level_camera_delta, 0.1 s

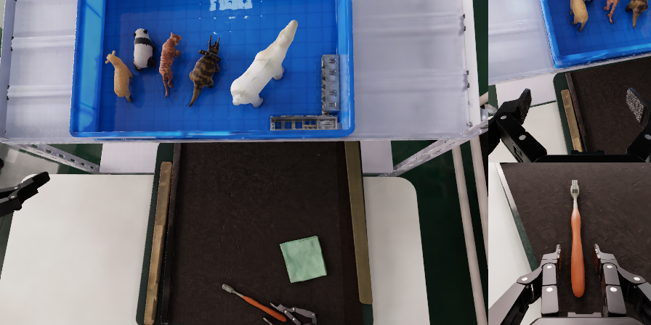R -16 853 -189, -78 49 38, 44 0 90, 34. L -390 437 108, 29 70 65, 95 -15 -26, 98. Camera 895, -10 97 24, 99 10 0

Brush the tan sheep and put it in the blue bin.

R500500500500500500506 L500500500500500500499
